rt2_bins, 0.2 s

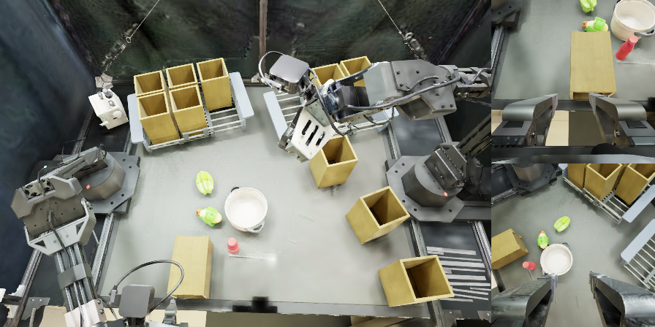R -56 -46 356, 25 47 -85, 88 -48 -1, 34. L -335 208 143, 65 1 -76, 1 -100 1, 40. Camera -380 9 831, 49 4 -87, 4 -100 -3

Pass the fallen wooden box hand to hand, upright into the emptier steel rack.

0 128 128 129 128 128 128 94 123 128 109 129 125 127 70
